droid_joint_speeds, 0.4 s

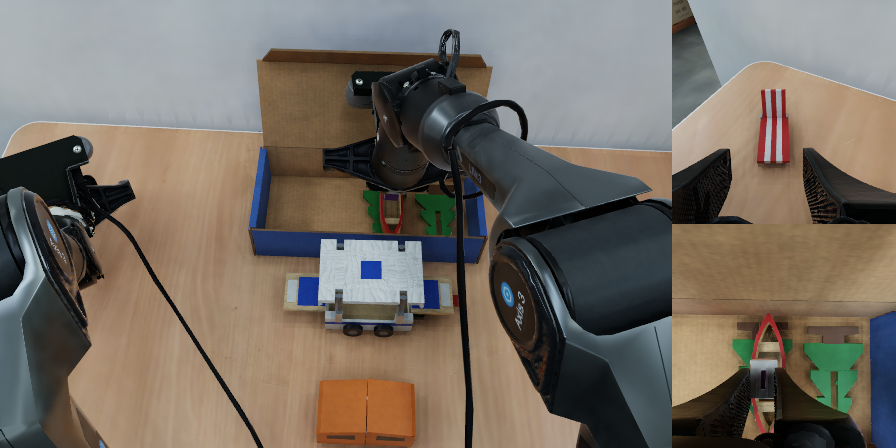R joints 18 113 -80 -9 44 25, 428 -14 69, 35 2 -94, 3 -100 -1, 17. L joints 28 109 -43 -3 -28 2, 393 384 52, 72 43 -55, 51 -86 0, 47. Camera -30 23 655, 56 4 -83, 7 -100 0

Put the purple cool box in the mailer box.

[0.00, 0.03, 0.05, -0.01, -0.08, 0.02, 1.00, 0.00, 0.00, 0.00, 0.00, 0.00, 0.00, 0.53]
